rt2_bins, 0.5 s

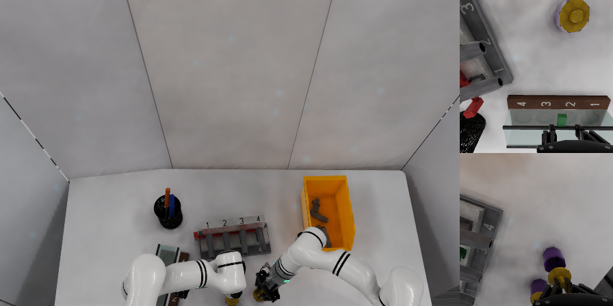R 292 -39 78, -16 31 -94, -88 -47 0, 13. L 324 199 95, 10 46 -88, -98 21 0, 31. Camera 56 58 1359, 48 -2 -88, -3 -100 0

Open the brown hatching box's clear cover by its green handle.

0 134 124 114 127 129 124 255 129 132 105 128 127 128 123
